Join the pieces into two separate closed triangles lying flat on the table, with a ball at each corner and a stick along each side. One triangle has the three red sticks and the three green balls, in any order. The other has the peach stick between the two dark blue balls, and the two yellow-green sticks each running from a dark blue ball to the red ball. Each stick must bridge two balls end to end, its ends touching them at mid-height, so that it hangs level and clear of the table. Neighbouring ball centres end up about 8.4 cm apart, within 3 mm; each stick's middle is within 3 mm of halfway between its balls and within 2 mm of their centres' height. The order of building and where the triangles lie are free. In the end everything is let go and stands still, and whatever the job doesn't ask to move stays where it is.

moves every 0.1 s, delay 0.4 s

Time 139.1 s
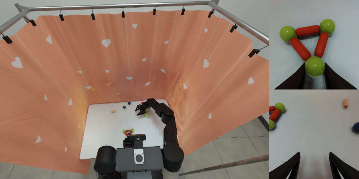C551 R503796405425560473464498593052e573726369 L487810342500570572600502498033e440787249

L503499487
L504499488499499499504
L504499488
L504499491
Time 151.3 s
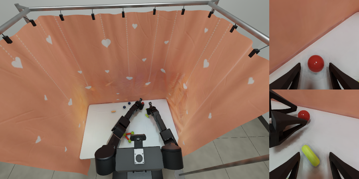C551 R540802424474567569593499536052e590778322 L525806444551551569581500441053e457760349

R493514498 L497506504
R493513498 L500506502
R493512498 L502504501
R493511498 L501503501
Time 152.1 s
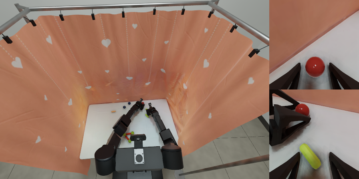C551 R540807425474568569593499536052e589779322 L527809446551552569581500441053e461756352

R495505499
R498502500
R500501500500500500470 L500499500501500500473
R500501500500500500470 L500499500501500500473
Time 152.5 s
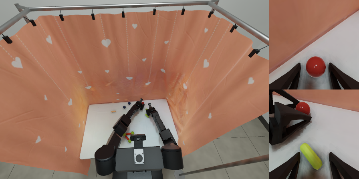C551 R539809424474568568593499536052e589779322 L526809446551552569581500441053e461756353

R500500500500500500482 L500500500500500500484
L500500500500500500494
L500500500500500500494
L500500500500500500494
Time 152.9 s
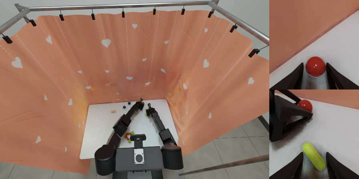C551 R539809424474569568593500536031e588779322 L526809446551552569580501441038e461756353

L500500500500500500504
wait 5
R499500500500499500514
R499500500500499500514
R501500500500500500508
hold
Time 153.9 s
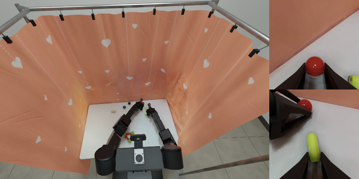C551 R539809424474569568593500536022e588779322 L526809446551552569580501440033e461756353

hold
hold
R501498501 L500484500501501501500
R502496501 L499469499502503502500
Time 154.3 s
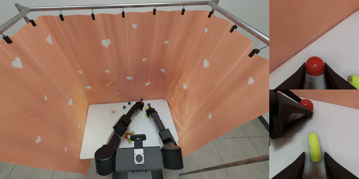C551 R538810424473569567593499537034e588779322 L526809446551552569580501440033e461756353

R501496501 L502471499504503499500
R500494503 L481484494505504502500
R498493505 L468494485504507506500
R498493505 L462492483505507506500
R498494506 L463494483506507505500
R496494508 L471496478506509504500
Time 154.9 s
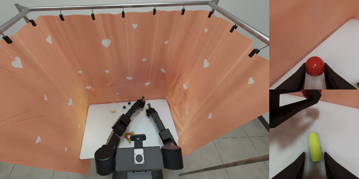C551 R538810424473569567593499537034e588779322 L530799445553551568577504437033e457756352

R496495509 L468502476505509505500
R494496508 L462505478505508506500
R495498506 L461504478506508507500
R496498506 L464503478506508506500
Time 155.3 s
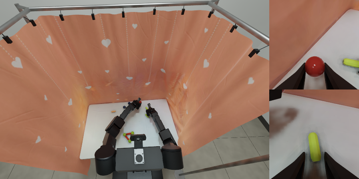C551 R538810424474569567593499537034e588779323 L517796440556551566570514430033e442759348

R496499505 L465503476505509506500
R497499504 L464504475505509506500
R497500503 L463504477505508506500
R497500502 L463505476504507507500
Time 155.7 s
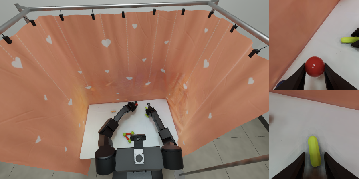C551 R538810426474569567593500537034e587779324 L505796432559551563559525424033e427760342

R497500502 L464505475505508507500
R497501502 L465504475505509506500
R497500502 L463505475504508506500
R497501501 L463504475504508507500
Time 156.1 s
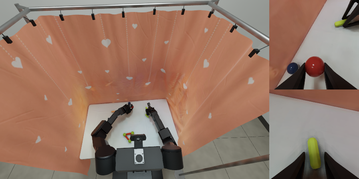C551 R537810426474569567593500537034e587778324 L493796424562552559547536419033e414757337

R498500500 L464504475504508507500
R498500500500500500474 L465506475504508506500
R498500500500500500474 L466509473504508506500
R499500500500500500485 L467511473504508507500
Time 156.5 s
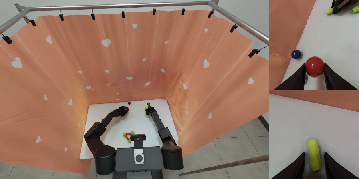C551 R537810427474569567593500537034e586778325 L481796416565552555534545418033e402753331

R502485497500500500492 L480521476502506505500
R502470495500500500493 L494528480501504503500
R502470499502500501493 L501525484
R494468494504499502490 L502517487497500501500
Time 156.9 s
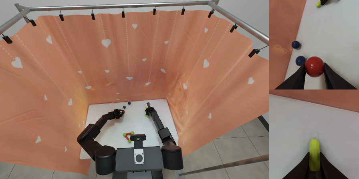C551 R536810427473569568593500537017e586778325 L469796408566554552520555418033e393748324

R489472485502498501490 L506508492
R484466484504497502490 L509508491e504511494
R479478480502497503490 L512507489e504512494
R473489476501497502490 L512503490
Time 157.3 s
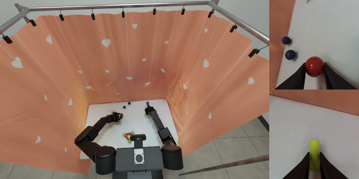C551 R534805425473571565592500538017e586778325 L465803402566556550512557419033e390747321

R466495473500496503490 L511498492
R464494473500494504490 L509498493
R468492475501494503490 L510499492
R471492476501494503490 L509499493
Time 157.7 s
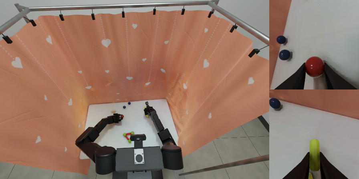C551 R530797419471571565592501540017e585780323 L467806400565557549512556418033e391749320

R469493474499492504490 L507499494
R468494473498491505490 L505499495
R470493475499491505490 L504499496
R469493474498488506490 L504499496
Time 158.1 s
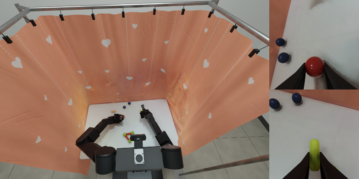C551 R517797409465571561588504546017e581783320 L469806399565558550512557418033e392750320

R469494473496486507490 L504500496
R479494481498490505490 L504500496
R480495482498489505490 L504500497
R476495480496486507490 L502499499
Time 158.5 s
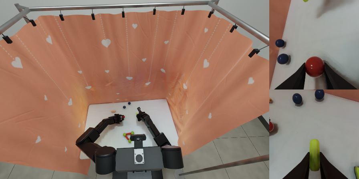C551 R506797400455572553582510557017e578785318 L469806399565558549512557418033e392750319

R478500484495484507490
R482505489495484506490
R489512501497490503490
R494516506498495502490
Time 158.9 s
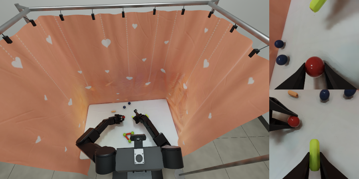C551 R495797390441571538569519570017e577785318 L470806398566557549512556418033e392751319

R496515504498498501490
R494509505
R491502508
R492499508
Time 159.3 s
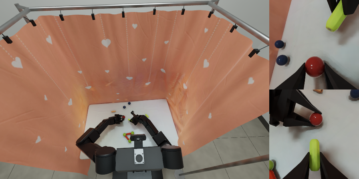C551 R487800385430568521552528581017e576783321 L471806398566557549513556418033e392751319

R495498508
R496498507
R495496508
R494495507
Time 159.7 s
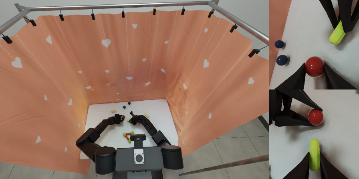C551 R484805386429568518550531581017e574783323 L471806398566557549513556418033e392751319

R495495507
R497496506
R500496505
R501496504
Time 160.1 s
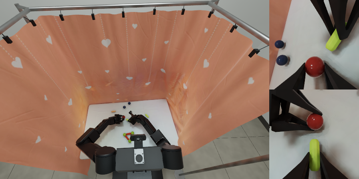C551 R482805388429568518550531581017e572782325 L471806398566557549513556418033e392751319

R501496503
R502496503
R501496503
R501496503
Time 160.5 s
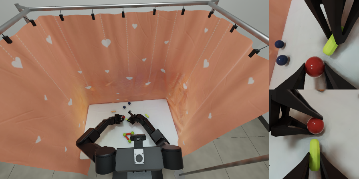C551 R480805389429568518550531581017e571782326 L471806398566557549513556418033e392751319

R501496502
R501497501
R501498501
R501498501
R501498501
R501498501
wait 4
R500501501
R499501502
R498502503
R497503503
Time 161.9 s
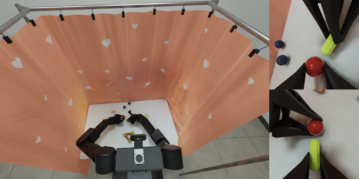C551 R480804389429568519550530581017e571782326 L471806398566557549513556418033e392751319

R496504503
R495505503
R493505502
R495505501
R497506499
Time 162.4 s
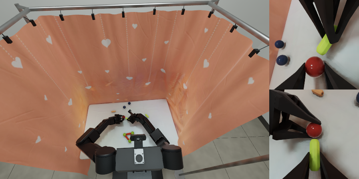C551 R480803391429567520550529581017e570781327 L471806398566557549513556418033e392751319

R498506498
R499506499
R498506498
R499505499
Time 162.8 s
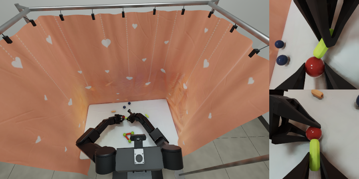C551 R479803392428567520550529581017e569781328 L470806398566557549513556418033e392751319

R498502498
R499502499
R499501499
R499501499
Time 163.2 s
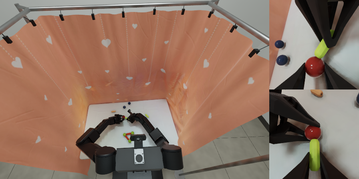C551 R479804392429567520551530581017e569781328 L470806398566557549513556418033e392751319

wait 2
R498501498
R498502497
R498501497
R498501497
R498501497
R498501497
R499501497
